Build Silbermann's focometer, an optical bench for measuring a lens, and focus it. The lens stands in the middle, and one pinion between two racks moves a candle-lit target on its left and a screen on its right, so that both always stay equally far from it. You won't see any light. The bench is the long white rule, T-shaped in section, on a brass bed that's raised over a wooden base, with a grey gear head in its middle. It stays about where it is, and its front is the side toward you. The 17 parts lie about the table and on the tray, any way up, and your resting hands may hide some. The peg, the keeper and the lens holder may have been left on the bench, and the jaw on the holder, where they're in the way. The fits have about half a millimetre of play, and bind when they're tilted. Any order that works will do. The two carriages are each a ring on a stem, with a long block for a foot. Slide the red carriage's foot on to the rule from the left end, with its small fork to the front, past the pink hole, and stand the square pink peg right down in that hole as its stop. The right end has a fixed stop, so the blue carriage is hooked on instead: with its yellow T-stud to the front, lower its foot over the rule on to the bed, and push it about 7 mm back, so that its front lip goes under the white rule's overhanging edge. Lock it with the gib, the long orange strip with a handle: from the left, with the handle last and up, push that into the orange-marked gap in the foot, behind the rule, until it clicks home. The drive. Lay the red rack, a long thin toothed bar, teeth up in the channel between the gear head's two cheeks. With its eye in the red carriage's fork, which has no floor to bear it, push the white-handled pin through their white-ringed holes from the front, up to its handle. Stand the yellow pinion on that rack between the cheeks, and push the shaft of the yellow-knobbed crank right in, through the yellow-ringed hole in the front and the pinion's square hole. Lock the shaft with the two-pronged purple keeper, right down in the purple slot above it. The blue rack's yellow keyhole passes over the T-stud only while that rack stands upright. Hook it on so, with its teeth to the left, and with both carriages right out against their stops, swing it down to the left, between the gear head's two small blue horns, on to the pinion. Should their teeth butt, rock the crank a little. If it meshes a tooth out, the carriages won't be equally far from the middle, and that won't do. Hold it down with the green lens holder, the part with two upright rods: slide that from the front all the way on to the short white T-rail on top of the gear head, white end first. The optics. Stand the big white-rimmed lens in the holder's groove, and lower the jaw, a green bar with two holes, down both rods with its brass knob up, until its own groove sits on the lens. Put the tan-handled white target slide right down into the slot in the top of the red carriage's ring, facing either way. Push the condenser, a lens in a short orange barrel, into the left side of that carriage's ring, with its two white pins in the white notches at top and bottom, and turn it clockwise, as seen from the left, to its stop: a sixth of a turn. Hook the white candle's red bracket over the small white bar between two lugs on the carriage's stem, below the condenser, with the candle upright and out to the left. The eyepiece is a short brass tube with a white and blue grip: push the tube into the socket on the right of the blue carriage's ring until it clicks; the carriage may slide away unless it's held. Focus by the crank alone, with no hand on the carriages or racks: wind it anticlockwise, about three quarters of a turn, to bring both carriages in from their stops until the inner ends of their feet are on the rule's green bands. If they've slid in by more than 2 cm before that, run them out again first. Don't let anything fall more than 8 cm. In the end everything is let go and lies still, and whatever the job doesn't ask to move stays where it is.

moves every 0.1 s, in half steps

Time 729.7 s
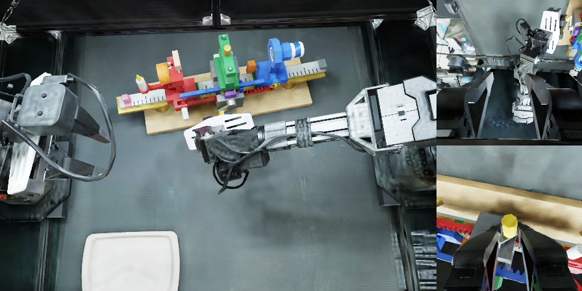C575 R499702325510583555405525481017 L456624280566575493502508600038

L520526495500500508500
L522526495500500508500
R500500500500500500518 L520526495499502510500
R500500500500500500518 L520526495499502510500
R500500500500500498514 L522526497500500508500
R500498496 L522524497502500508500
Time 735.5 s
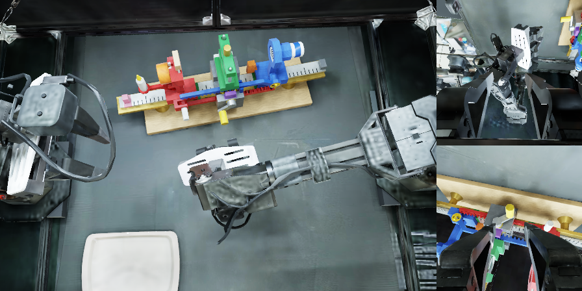C575 R499684303511582556405525481033 L456624280565575493502508600038

L522524495500500508500
L522526497500500508500
L522526497500500508500
L522524497502500508500
L520524497500500508500
L520524497500500508500
L520524497500500508500
L520526497499500510500
L520524495500500508500
L522526495500500508500
L522524497500500508500
L522526497500500508500
L522524497500500508500
L522526497500500508500
L522526497500500508500
L522524497500500508500
L520526497502500508500
L520526497502500508500
L520524497500500508500
L520526495499500510500
L520526495499500510500
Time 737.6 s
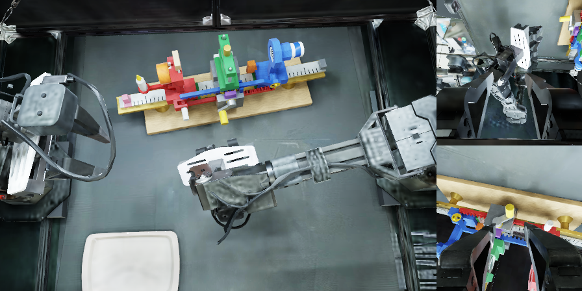C575 R499684303511582556405525481033 L456624280565575493502508600038

L522526495500500508500
L522524495500502508500
L522526495500502508500
L522526495500500508500
L522526497502500508500
L522524497502500508500
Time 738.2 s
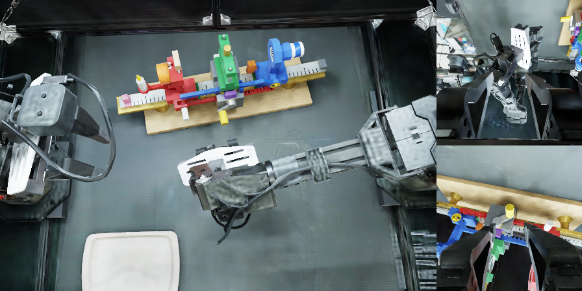C575 R499684303511582556405525481033 L456624280566575493502508600038

L522524497500500508500
L520526495500500508500
L522526495500500508500
L522524495500500508500
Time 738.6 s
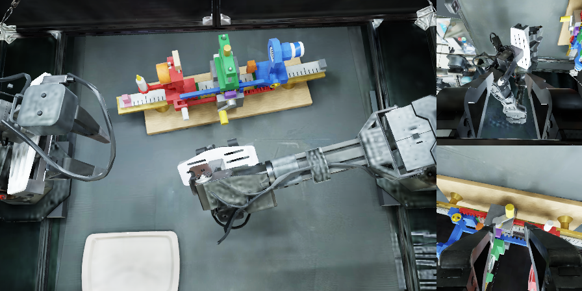C575 R499684303511582556405525481033 L456623280566575493502508600038

done
